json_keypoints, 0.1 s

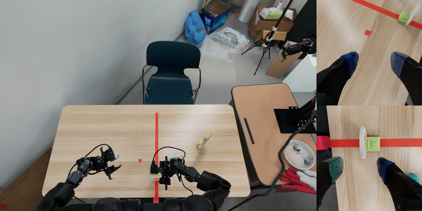R 184 -34 110, -8 38 -92, 99 -4 -10, 45. L 249 180 190, 25 -64 -73, -93 -38 1, 45. Camera 1 -19 1253, 48 -1 -88, -2 -100 0
{"right": {"points": [193.1, -79.7, 220.2, 151.5, -32.6, 112.9, 216.6, -35.2, 106.5]}, "left": {"points": [218.8, 256.6, 277.4, 218.6, 167.7, 190.4, 278.9, 192.4, 189.5]}}

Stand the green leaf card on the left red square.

{"right": {"points": [192.1, -95.3, 224.3, 155.4, -42.2, 117.8, 221.0, -49.9, 112.0]}, "left": {"points": [218.8, 256.6, 277.4, 218.1, 167.5, 190.5, 279.3, 192.5, 189.5]}}
